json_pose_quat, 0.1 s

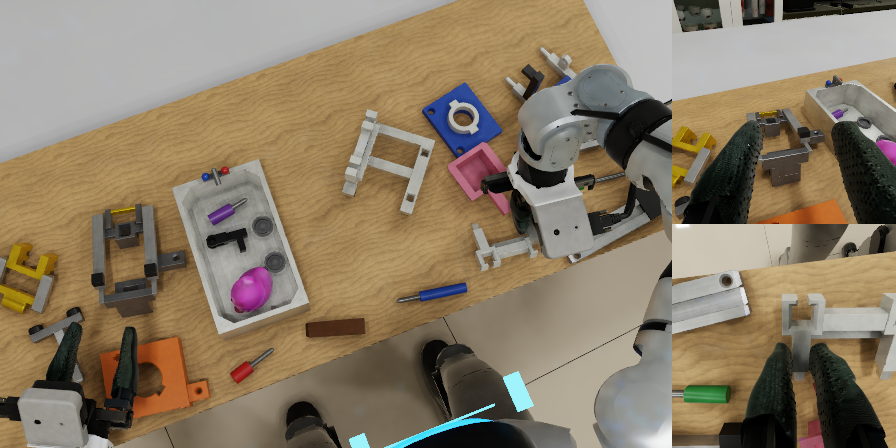R 227 -212 61, -30 5 -95, 14 99 1, 9. L 262 243 163, 87 -44 -22, -45 -89 2, 41. Camera 85 78 951, 24 -10 -97, -38 -92 0
{"right": {"position": [0.227, -0.212, 0.061], "rotation": [0.152, -0.071, -0.986, -0.014], "gripper": 0.009}, "left": {"position": [0.262, 0.243, 0.163], "rotation": [0.151, 0.761, -0.174, 0.606], "gripper": 0.041}}

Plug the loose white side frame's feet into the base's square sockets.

{"right": {"position": [0.231, -0.195, 0.083], "rotation": [0.165, -0.130, -0.976, -0.053], "gripper": 0.000}, "left": {"position": [0.259, 0.235, 0.175], "rotation": [0.137, 0.720, -0.252, 0.632], "gripper": 0.034}}
